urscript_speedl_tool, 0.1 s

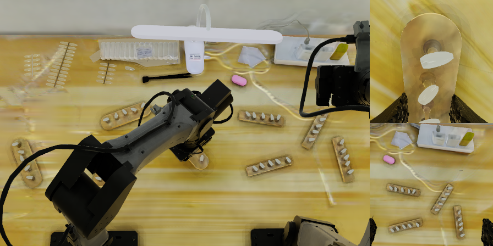R 289 659 281, -1 89 46, 100 0 2, 94. L 8 924 227, -2 100 -2, 76 3 65, 37. Camera 967, 0 96 30, 100 0 0

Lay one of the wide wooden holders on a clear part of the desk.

speedl(in_tool([0.000, 0.000, 0.000, 0.00, 0.00, 0.00]), a=5) # right
rq_move(0) # right
speedl(in_tool([-0.019, 0.023, 0.015, 0.01, -0.01, -0.06]), a=5) # left
rq_move(183) # left
